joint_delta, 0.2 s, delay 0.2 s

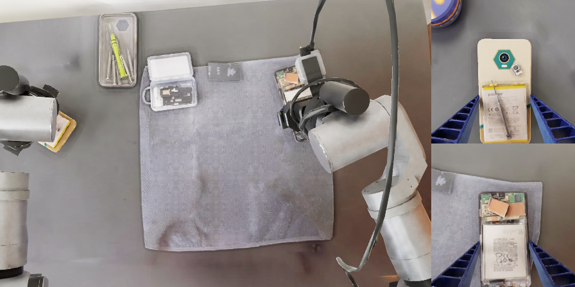R joints -36 -23 16 -81 -25 75 -80, 497 -196 43, 43 10 -90, 22 -97 0, 75. L joints -45 22 -1 -58 3 83 29, 499 354 40, 22 32 -92, 83 -56 0, 78. Camera 313 -29 861, 14 2 -99, -6 -100 -3

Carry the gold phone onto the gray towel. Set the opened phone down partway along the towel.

R549475529416450511413489 L616506478306529544576486
